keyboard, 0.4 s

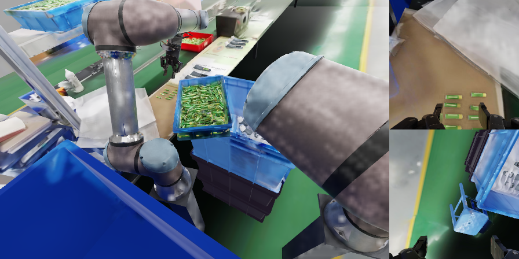R 561 265 502, 11 89 44, -96 -2 27, 88. L -228 529 945, -36 88 -31, -85 -17 50, 52. Camera 670, -10 73 68, 99 14 0

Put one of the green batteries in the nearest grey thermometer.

L> a58 f58 s3 k7 q1 l3
